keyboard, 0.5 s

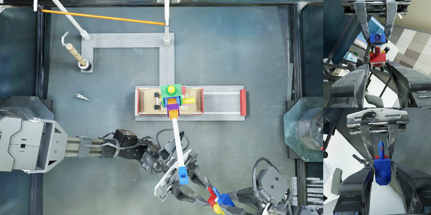R 136 594 -163, -68 73 9, 63 53 57, 26. L 101 639 -164, 78 -41 -47, -62 -54 -56, 25. Camera 857, -2 100 8, 100 2 0

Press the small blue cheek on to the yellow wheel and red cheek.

R> x26 L> x25
